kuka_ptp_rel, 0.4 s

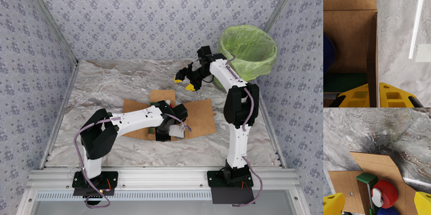R joints 11 126 111 -59 -37 28, 453 -109 124, 10 63 -77, -16 -76 -63, 75. L joints -59 112 84 -63 0 32, 186 -2 54, 0 3 -100, -100 2 0, 2. Camera -112 -1 853, 50 0 -87, 0 -100 -1

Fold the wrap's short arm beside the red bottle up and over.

R: PTP_REL {A1 1.84, A2 5.09, A3 -1.51, A4 8.64, A5 0.67, A6 2.85}
R: GRIP(75.9)
L: PTP_REL {A1 0.20, A2 -0.01, A3 -0.01, A4 0.00, A5 0.00, A6 0.20}
L: GRIP(0.0)
